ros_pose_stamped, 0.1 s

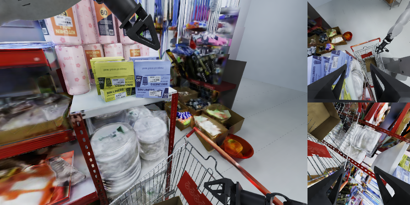R 396 -143 -247, 56 72 -42, -8 55 83, 78. L 534 58 214, 20 -67 -72, -98 -11 -17, 63. Base. Camera 148 61 223, 89 0 -45, -1 -100 0
right_pose: {position: {x: 0.3956, y: -0.1433, z: -0.2468}, orientation: {x: 0.102, y: 0.838, z: 0.461, w: 0.276}}
right_gripper: {position: 0.0778}
left_pose: {position: {x: 0.5338, y: 0.0582, z: 0.2144}, orientation: {x: 0.668, y: -0.642, z: 0.327, w: 0.188}}
left_gripper: {position: 0.0625}
base: {forward: 0.0000, left: 0.0000, turn_left: 0.000}

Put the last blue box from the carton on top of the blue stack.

right_pose: {position: {x: 0.3955, y: -0.1433, z: -0.2469}, orientation: {x: 0.102, y: 0.838, z: 0.461, w: 0.276}}
right_gripper: {position: 0.0785}
left_pose: {position: {x: 0.5296, y: 0.0597, z: 0.2141}, orientation: {x: 0.668, y: -0.642, z: 0.330, w: 0.182}}
left_gripper: {position: 0.0639}
